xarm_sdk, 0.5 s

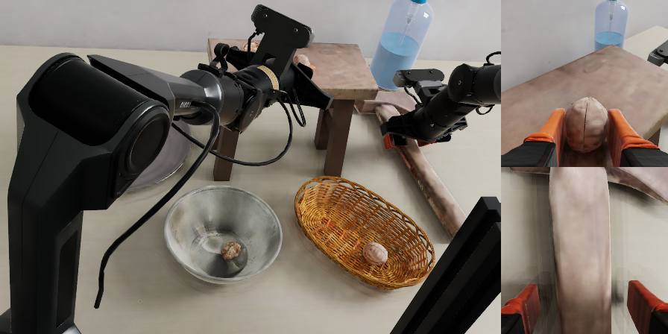R 469 -276 22, 41 6 -91, 14 -99 0, 66. L 414 -14 214, 76 -57 -32, -61 -79 -3, 31. Camera -263 201 704, 68 -18 -71, -11 -98 14
right.set_servo_cartesian([469.4, -275.7, 21.7, -180.0, -24.6, 7.8])
right.set_gripper_position(563)
left.set_servo_cartesian([413.6, -13.6, 214.4, -175.5, -71.5, -41.8])
left.set_gripper_position(264)

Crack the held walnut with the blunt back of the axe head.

right.set_servo_cartesian([470.3, -275.2, 21.8, -180.0, -24.8, 7.8])
right.set_gripper_position(221)
left.set_servo_cartesian([413.6, -13.9, 211.3, -174.5, -71.2, -42.7])
left.set_gripper_position(173)
